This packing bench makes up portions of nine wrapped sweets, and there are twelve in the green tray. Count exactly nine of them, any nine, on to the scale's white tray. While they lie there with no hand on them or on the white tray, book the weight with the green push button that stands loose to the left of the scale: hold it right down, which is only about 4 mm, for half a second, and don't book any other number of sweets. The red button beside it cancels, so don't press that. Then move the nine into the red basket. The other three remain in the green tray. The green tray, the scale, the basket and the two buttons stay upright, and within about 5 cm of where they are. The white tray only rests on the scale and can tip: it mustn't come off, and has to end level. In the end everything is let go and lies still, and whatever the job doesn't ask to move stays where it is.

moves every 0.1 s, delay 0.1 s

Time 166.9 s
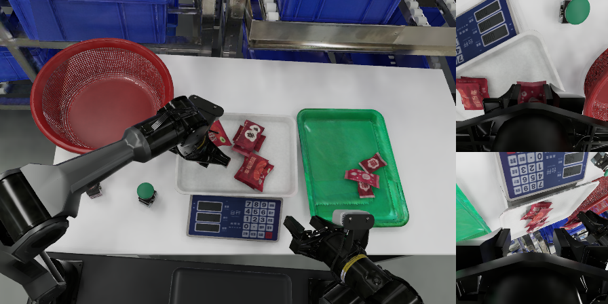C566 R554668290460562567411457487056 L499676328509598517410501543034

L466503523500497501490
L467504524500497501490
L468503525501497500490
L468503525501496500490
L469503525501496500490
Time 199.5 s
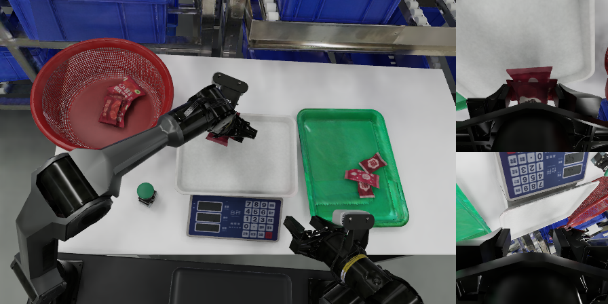C566 R554668290460562567411457487056 L512677348516592536407501538064

L460503503498498501490
L461504502497497500490
L461506502497497500490
L461506502498497500490
L461507502498498501490
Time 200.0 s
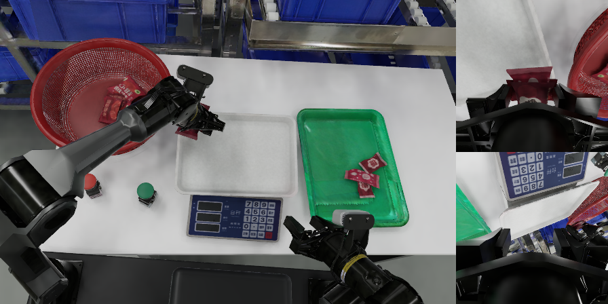C566 R554668290460562567411457487056 L496675349514592536406501534064

L462507502497498501490
L462508502497497500490
L462509502497497500490
L462509502497497500490
L462509503496497500490
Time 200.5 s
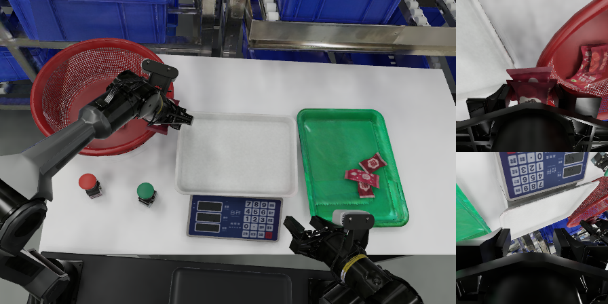C566 R554668290460562567411457487056 L478674351512592537405500530064

L462509502496498500490
L462510502496498500490
L462510502496498500490
L463510503496497500490
L463512503497497499490
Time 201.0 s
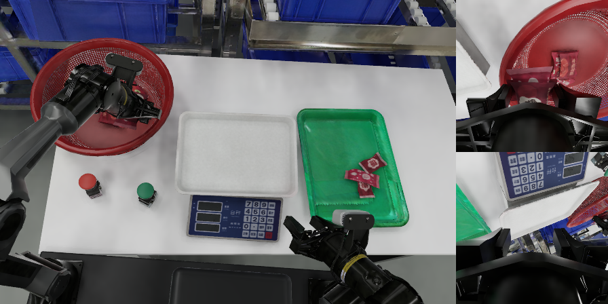C566 R554668290460562567411457487056 L461674353509593536403499526064

L463514502496497499490
L465520502496497499490
L468525503496498499490
L474534503496498499490
L480541503497498498490
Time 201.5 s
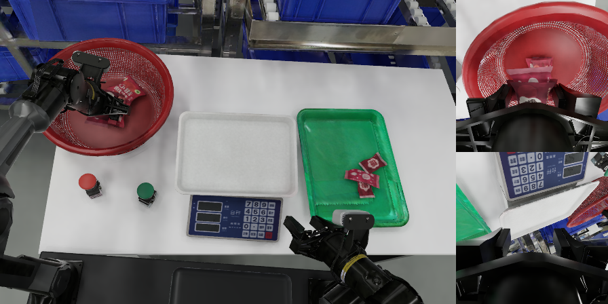C566 R554668290460562567411457487056 L443677355506593536402498521064

L489549503496499498490
L495554503496499497490
L500553502496499497490
L502548502496499497490
L502542501496499498490
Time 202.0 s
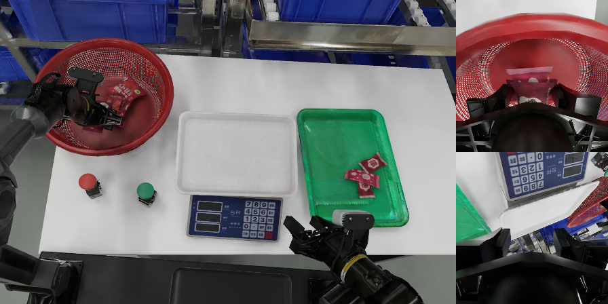C566 R554668290460562567411457487056 L439691355506593536402498521064

L503531501496499498490
L503528500496499498490
L503527499496499498490
L503528498496498498490
L503527497496498498490
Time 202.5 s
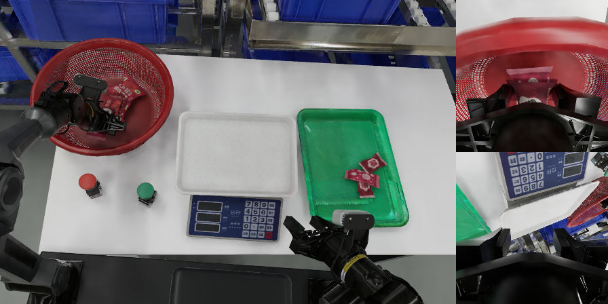C566 R554668290460562567411457487056 L439698356506593536402498522064

L502525497496498497490
L502524498496498497490
L502524498496498498490
L502524497496498498490
L502521497496498498516
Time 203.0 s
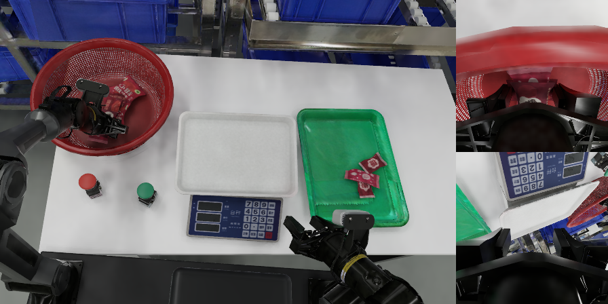C566 R554668290460562567411457487056 L439702356507593537402499522064

L502518497496498498516
L502516497496498498512
L502515496495498498500
L502516496495498498500
L502516496495498498500
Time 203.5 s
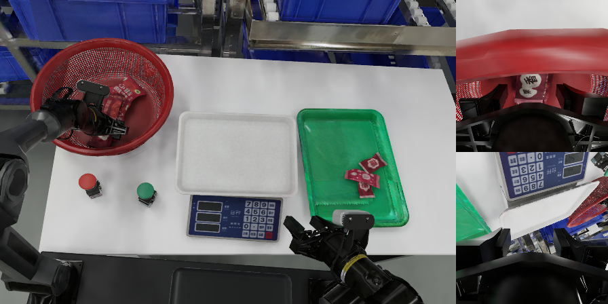C566 R554668290460562567411457487056 L439704356507593537402499521077

L502512496496499498500
L501506498
L500503499
hold
hold
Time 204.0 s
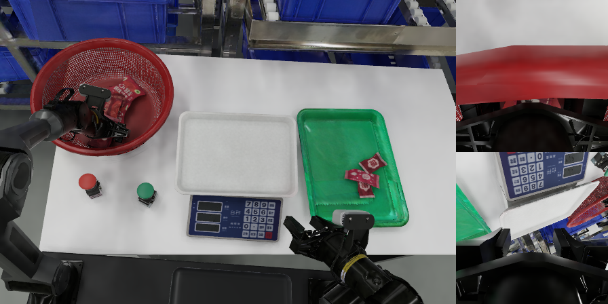C566 R554668290460562567411457487056 L440707355508594533402501520077

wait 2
L500480500
L500460499
L500444499
L499437499
L498437494
